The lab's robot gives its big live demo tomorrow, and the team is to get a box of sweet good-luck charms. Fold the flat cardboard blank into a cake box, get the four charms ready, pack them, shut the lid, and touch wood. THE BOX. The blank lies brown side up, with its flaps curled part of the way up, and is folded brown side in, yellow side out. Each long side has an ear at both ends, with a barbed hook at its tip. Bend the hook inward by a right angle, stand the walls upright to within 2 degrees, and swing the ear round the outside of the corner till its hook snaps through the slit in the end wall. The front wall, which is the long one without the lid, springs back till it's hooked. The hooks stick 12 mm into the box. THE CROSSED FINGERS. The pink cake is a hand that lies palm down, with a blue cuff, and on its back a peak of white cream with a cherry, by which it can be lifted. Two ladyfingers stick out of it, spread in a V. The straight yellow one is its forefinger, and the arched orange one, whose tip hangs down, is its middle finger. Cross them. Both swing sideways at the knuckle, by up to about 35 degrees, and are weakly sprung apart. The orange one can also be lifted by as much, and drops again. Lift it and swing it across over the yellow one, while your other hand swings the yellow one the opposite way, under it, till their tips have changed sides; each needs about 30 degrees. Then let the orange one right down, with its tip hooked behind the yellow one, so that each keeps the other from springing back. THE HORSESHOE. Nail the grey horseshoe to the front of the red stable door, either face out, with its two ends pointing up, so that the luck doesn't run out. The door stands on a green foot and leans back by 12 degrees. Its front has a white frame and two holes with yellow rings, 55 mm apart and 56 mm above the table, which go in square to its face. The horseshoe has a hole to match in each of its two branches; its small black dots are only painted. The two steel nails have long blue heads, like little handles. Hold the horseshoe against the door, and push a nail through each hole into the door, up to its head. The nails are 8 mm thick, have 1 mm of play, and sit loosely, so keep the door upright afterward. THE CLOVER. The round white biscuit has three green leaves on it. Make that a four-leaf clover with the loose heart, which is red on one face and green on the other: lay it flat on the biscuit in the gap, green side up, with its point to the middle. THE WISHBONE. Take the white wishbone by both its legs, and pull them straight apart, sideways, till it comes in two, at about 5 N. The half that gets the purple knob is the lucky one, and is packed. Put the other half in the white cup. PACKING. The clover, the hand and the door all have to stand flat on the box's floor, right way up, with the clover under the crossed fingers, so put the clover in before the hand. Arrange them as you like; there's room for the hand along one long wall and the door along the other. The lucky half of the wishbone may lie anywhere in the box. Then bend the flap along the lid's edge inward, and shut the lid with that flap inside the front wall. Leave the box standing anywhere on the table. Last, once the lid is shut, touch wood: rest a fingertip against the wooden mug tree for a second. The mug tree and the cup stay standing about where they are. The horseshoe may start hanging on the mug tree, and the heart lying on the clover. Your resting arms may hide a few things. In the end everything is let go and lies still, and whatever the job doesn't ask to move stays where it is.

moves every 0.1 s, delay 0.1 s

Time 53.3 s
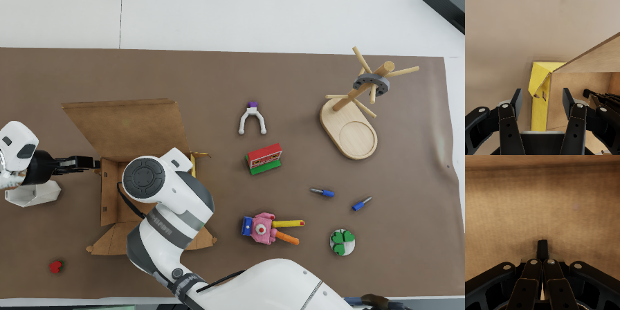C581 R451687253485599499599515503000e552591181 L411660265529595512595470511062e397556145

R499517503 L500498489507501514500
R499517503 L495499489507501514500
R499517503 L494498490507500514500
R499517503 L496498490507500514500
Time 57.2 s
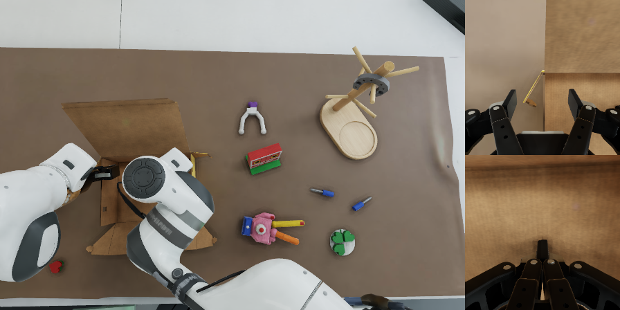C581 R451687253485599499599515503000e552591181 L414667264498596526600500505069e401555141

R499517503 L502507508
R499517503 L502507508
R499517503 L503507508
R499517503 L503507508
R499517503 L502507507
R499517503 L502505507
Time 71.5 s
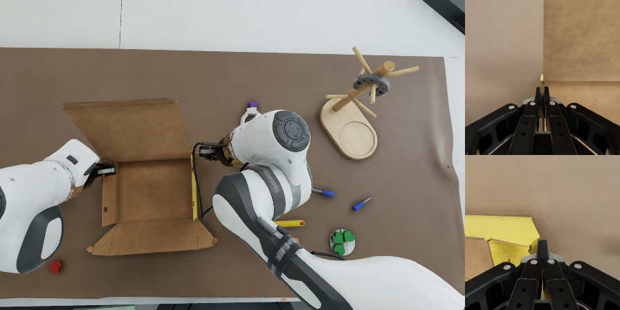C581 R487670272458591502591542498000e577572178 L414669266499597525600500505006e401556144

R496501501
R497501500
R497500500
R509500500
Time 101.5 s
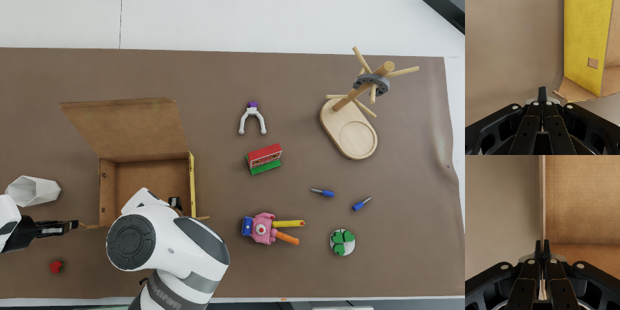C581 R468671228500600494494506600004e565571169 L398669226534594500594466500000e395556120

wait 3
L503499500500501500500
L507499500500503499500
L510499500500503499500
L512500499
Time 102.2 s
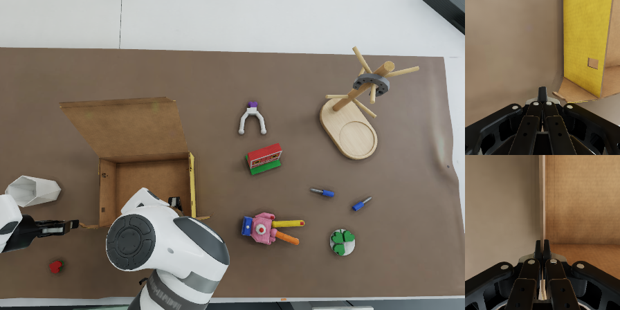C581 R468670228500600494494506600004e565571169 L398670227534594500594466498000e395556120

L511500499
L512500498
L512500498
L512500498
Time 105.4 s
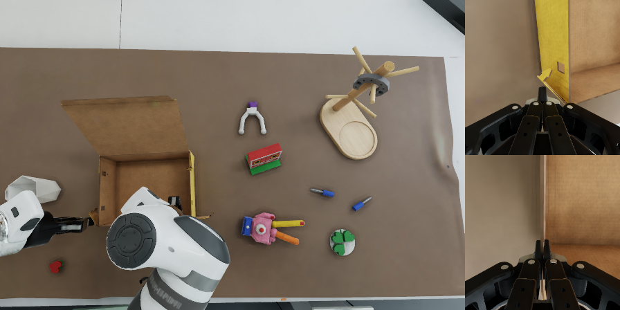C581 R468670228499600494494506600004e565571169 L410669229535594499594465496000e396556121

R500501498 L496484513
R500500497 L491469511
R500500497 L492464507500498504540
R500500497 L493464502499497508540
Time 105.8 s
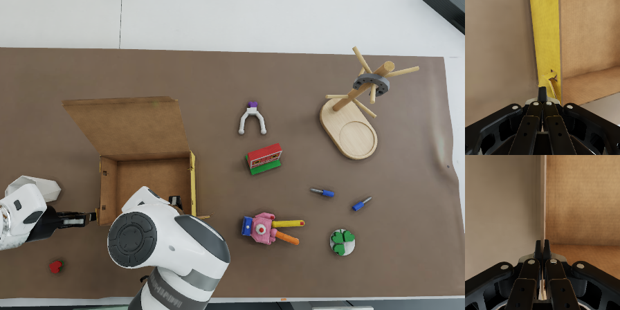C581 R468671228500600494494506600004e565571169 L411666232535594499594465497001e396556123

R500500497 L497475495499496515540
R500500497 L499484490499496519540
R500500497 L498491488499496520540
R500500498 L492495490499497516528
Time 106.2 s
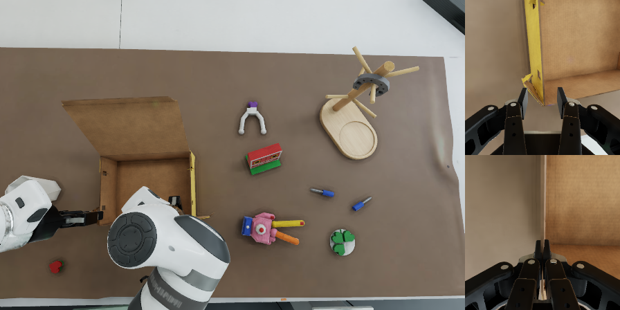C581 R468671228500600494494506600004e565571169 L415660233526597500597474500049e398556120

L487497491500497515514
L484498492500497514500
L485498493500497515500
L487498493501497515500
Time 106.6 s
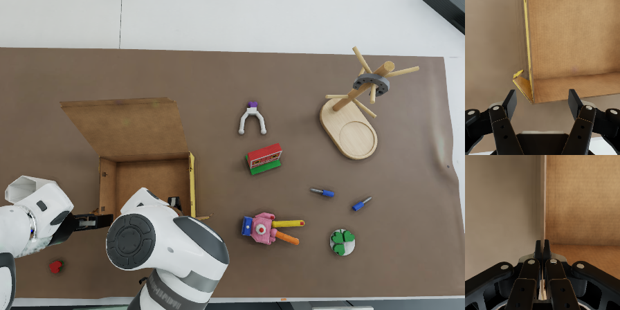C581 R467671228500600494494506600004e565571169 L418660231515599499599485503070e400556118

L488497493501497516500
L485496495501497513500
L482495497501498510500
L479494498501498507500
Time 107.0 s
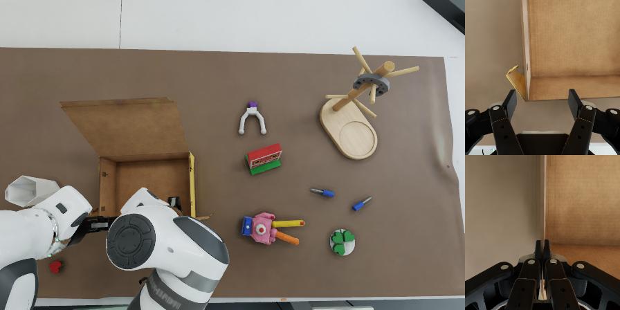C581 R467671228500600494494506600004e565571169 L421661229506600499600494505070e402557117

L478494499501499506500
L478494499501499506500
L480494498501499506500
L480494498501499506500
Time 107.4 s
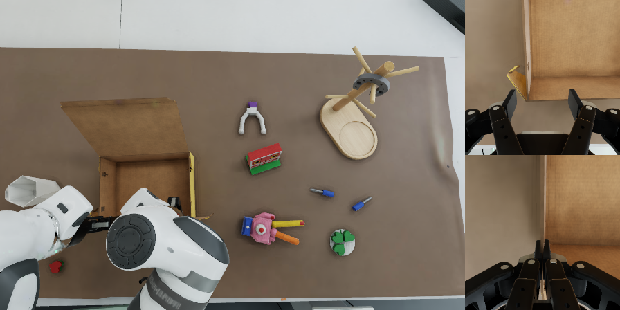C581 R467671228500600494494506600004e565571169 L421661229505600499600495506070e402557117

L480494498501499506500
L480494498501500506500
L480494498501500506500
L483494498501500505500
L486495497501500504500
L487496497500500504500
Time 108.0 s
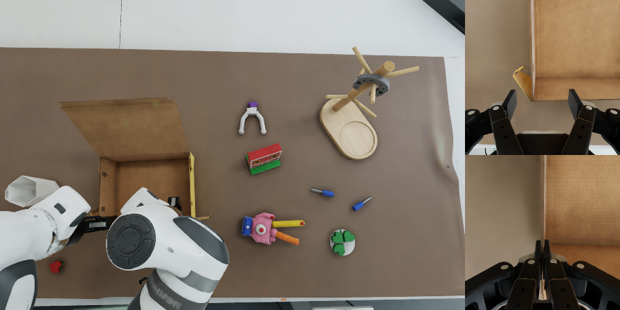C581 R467671228500600494494506600004e565571169 L419661230504600500600496506070e402557117

L487496497500500504500
L487496497500500504500
L487496498500500504500
L487496498500500504500
L487496498500500504500
L487496498500500504500
L487496498500500504500
L490496497500499503500
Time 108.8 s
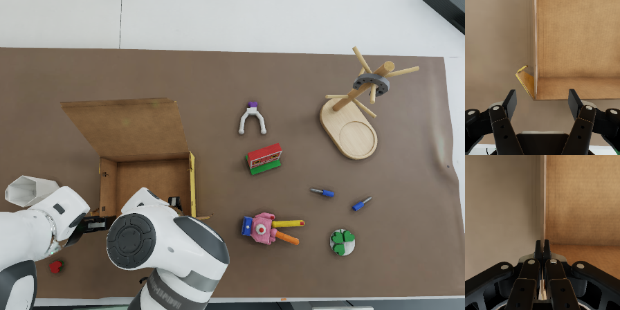C581 R467671228500600494494506600004e565571169 L418661230502600500600498505070e402557116

L494497497
L497498498
L499499498
hold
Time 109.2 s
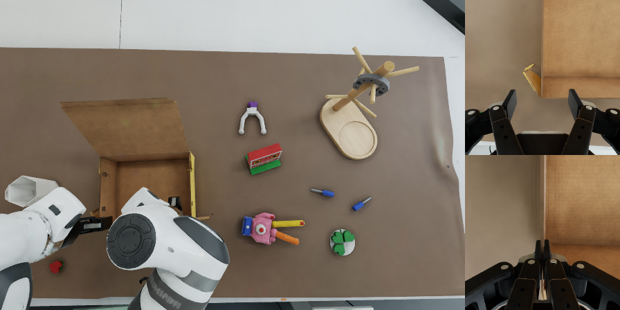C581 R467671228500600494494506600004e565571169 L416660229501600500600499506070e403557115

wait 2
L499508500
L499514501500501501500
L500514502
L500516505
L501516507
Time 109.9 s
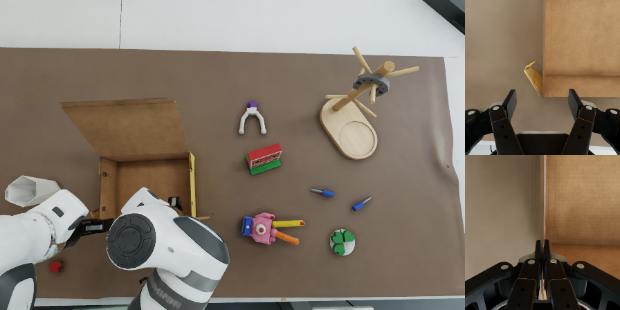C581 R468671228500600494494506600004e565571169 L415662228500600499600501506070e403557115

L501517508
L501514508
L502514508
L502515509
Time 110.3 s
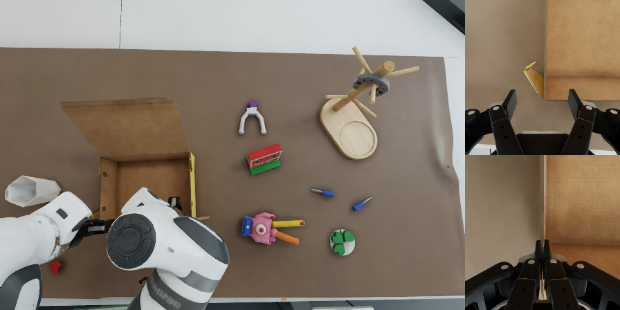C581 R468671228500600494494506600004e565571169 L415664227499600500600501506070e403557115

L502516510
L502518510
L502518509
L503517507
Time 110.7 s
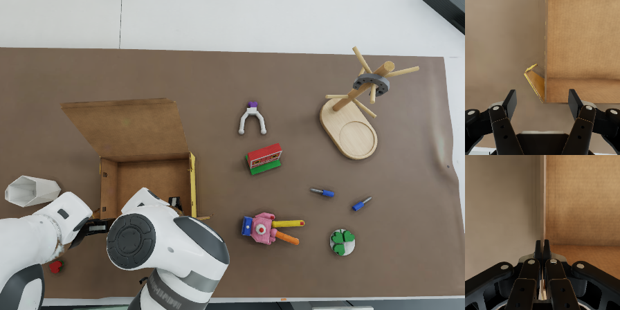C581 R468671228500600494494506600004e565571169 L415666228499600501600501506070e403557115

L503516506
L503513507
L503510507
L503509507
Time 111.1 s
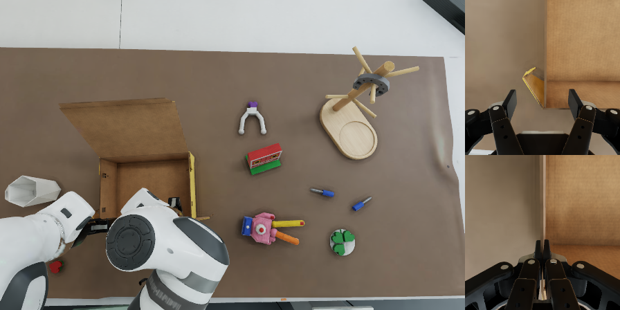C581 R468671227500600494494506600004e565571169 L415667228499600501600501506070e403557117

L503509507
L503509507
L503509507
L503508507
L502506506
L501502505
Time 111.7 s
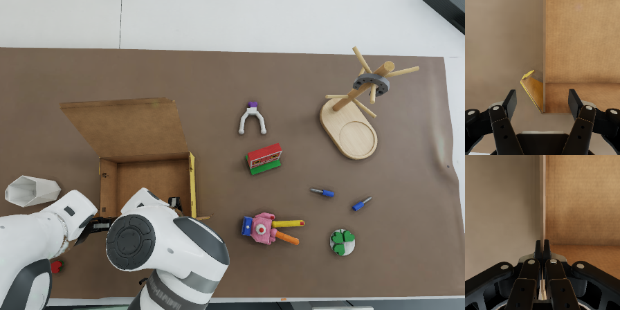C581 R468671227500600494494506600004e565571169 L415670228499600500600501506070e403556118

L501498504
L501495504
L501494504
L501494503
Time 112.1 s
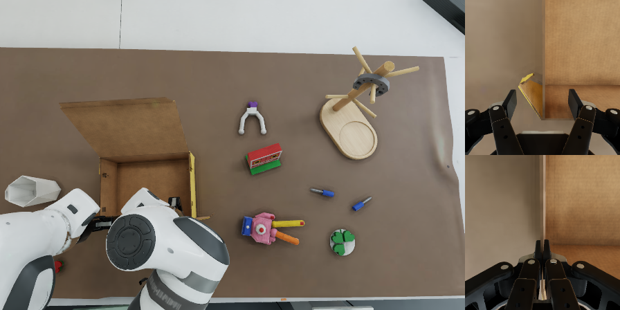C581 R468671228500600494494506600004e565571169 L415671229500600500600500505070e403556120

L501494503
L501494503
L501494503
L501494503
L501494503
L500495502
L500497501
L499498499
hold
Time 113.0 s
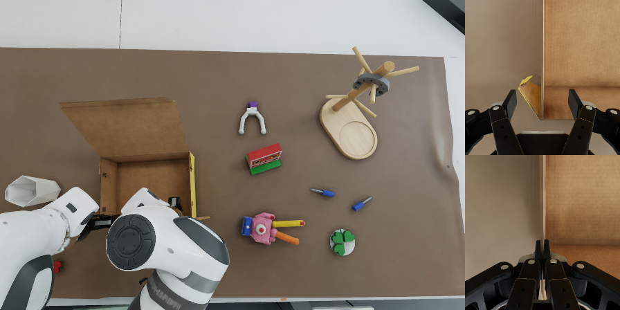C581 R468671228500600494494506600004e565571169 L416670230500600501600500505070e403556120

L499499498
L499499498
L499499498
L499499498499500500460
L499499498499500500460
L499499498499500500460
L499499499499500500460
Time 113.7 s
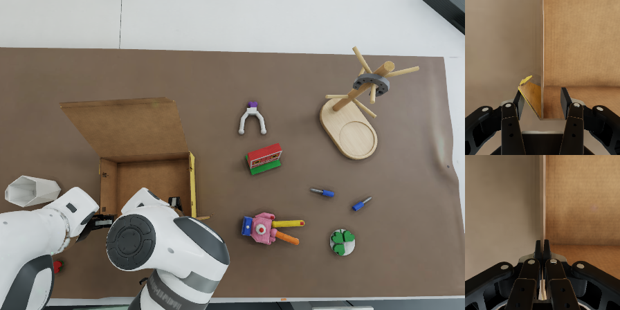C581 R468671228500600494494506600004e565571169 L416670230500600501600500505042e403556120

L500499499499500500466
L501499499499501499473
L502499499499501499489
L501500498499500499493
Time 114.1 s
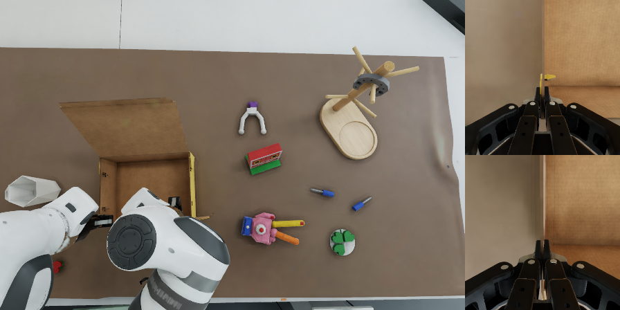C581 R468671228499600495494505600004e565571169 L415670230499600500600501505006e403556120

L501500498499500499493
L501500498499500499493
hold
hold
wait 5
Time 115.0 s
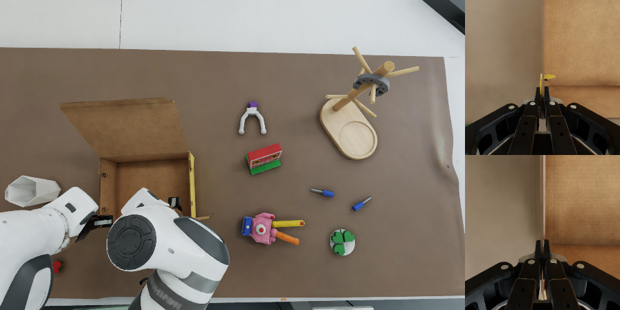C581 R467671228499600494494505600004e565571169 L415670230499600500600501505006e403556120

hold
hold
hold
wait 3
R501500500500500499525
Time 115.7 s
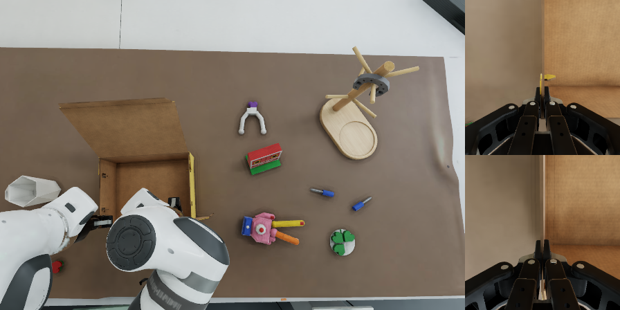C581 R467671227500600494494506600004e565571169 L415670229500600499600500506006e403556120

R501500500500500499525
R501500500500500499525
R498499501501500500512
R496499501
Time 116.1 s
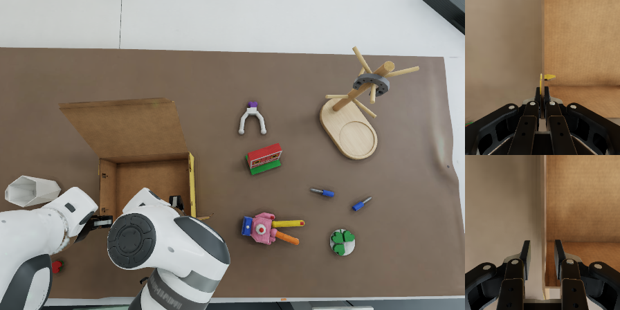C581 R469671227501600494494506600028e565571169 L415670229500600499600500506006e403556120

R495498501
R495498501
R495498501
R495498501
R495498501
R495499500
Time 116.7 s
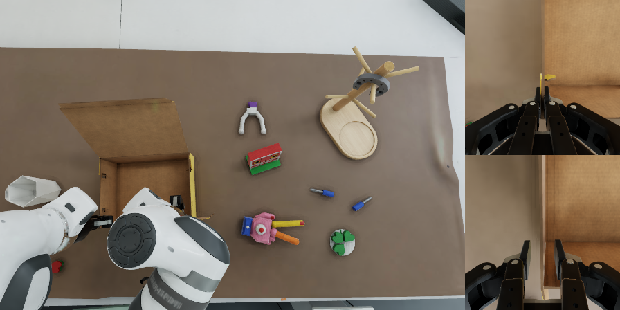C581 R469671228501600494494506600028e565571169 L415670229500600499600500505006e403556120

R495499500
R495500499
R496485499
R496471499
R498459499500504501500
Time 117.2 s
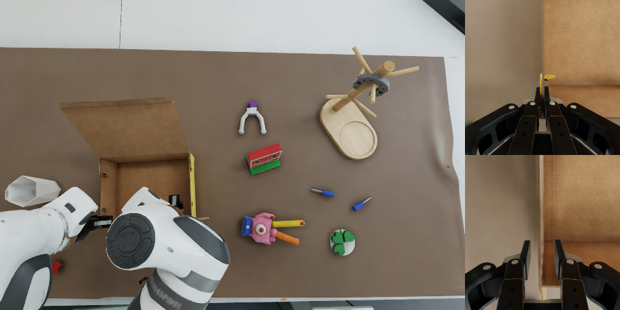C581 R468669228501600494494506600028e565571169 L415670229500600499600500505006e403556120

R500452497499508502500
R503451496497514503500
R504453494495520504500
R506457493493523505500
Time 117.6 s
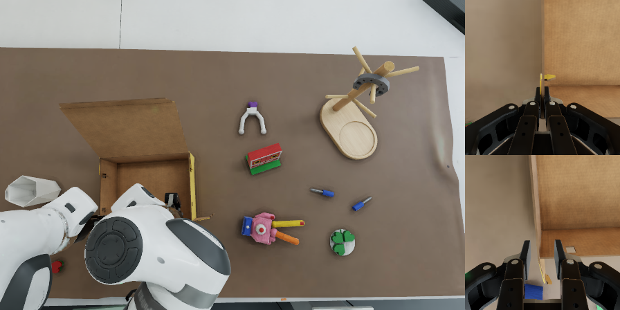C581 R469656230500600496502504600028e567569167 L415670229500600499600500505006e403556120

R507460494493524506500
R510466495493525506472
R514470495493525506472
R519475495492526506472
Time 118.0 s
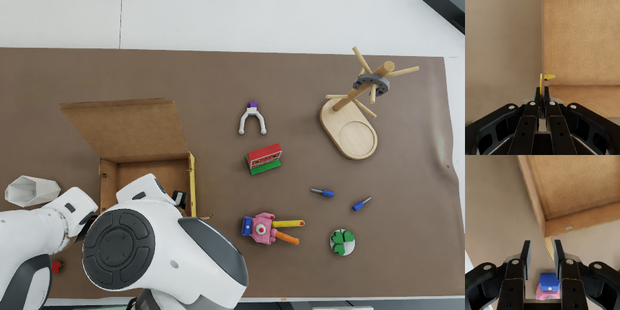C581 R471645230495600493525508596020e571566164 L415670229500600499600500505006e403556120

R525480495492526506489
R532488494493526506500
R538493494493526506500
R538499494494526506500
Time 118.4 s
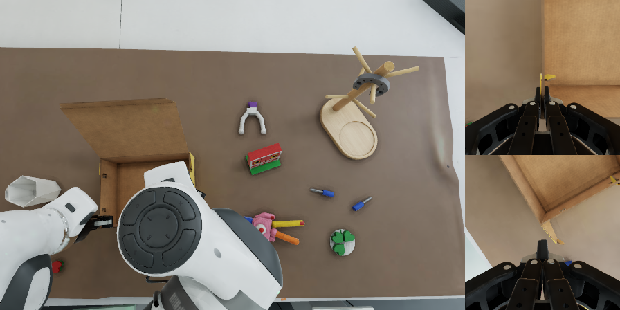C581 R478639232489599490548514587000e576563161 L416670229500600499600500505006e403556120

R537504495495527507500
R532510495495527507500
R529515494495527507500
R524521494495527507500
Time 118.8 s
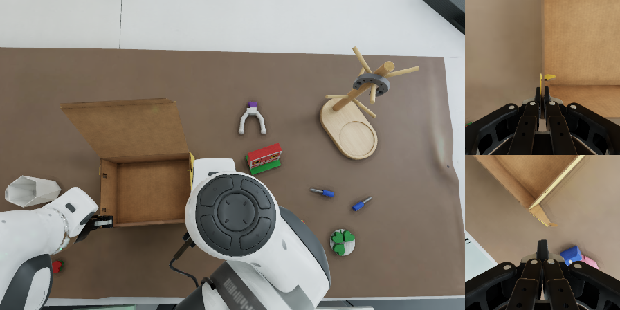C581 R489640233484598488567520571000e582559155 L416670229500600499600500505006e403556120

R520526494496528507500
R516531494496528507500
R513535494496529507500
R511537494496528508500
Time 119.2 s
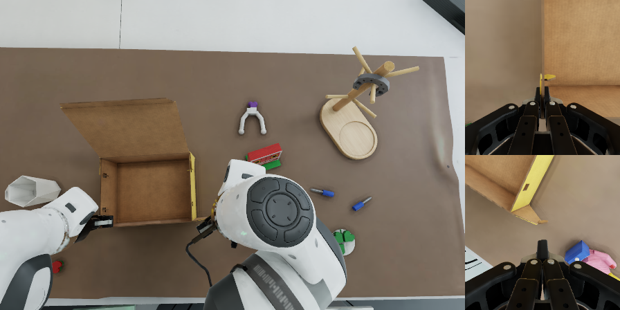C581 R494648234478597490583524551000e585557152 L416670229500600499600500505006e403556120

R510538495496528508500
R509526495497521506500
R508522496497519505500
R506518497498517505500
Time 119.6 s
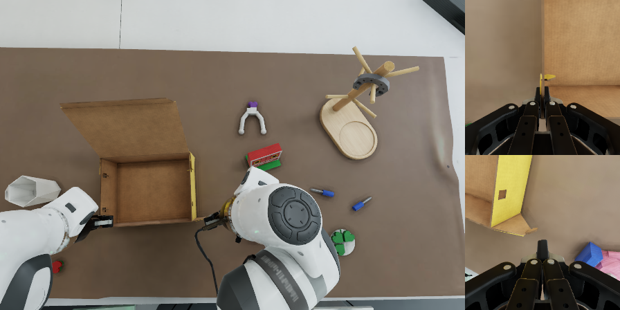C581 R496659233472596492591529530000e585557151 L416670229500600499600500505006e403556120

R505517498498516506500
R504514498499513505500
R502512498499510504500
R500510498499507504500
